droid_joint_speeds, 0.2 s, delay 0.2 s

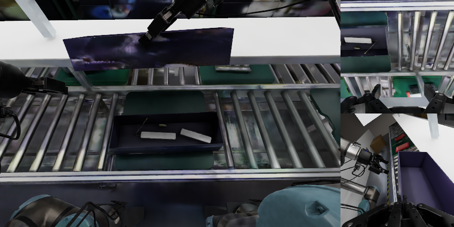R joints 94 -82 66 -58 -38 105, 458 82 520, -22 77 -60, 89 -10 -45, 4. L joints 72 -127 112 -102 -81 -16, 369 363 424, 48 1 -88, 0 100 1, 88. Camera 90 15 767, 50 0 -87, -1 -100 -1

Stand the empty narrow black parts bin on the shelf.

[-0.03, 0.29, 0.08, -0.92, 0.02, -0.37, 1.00, 0.00, 0.00, 0.00, 0.00, 0.00, 0.00, 0.00]
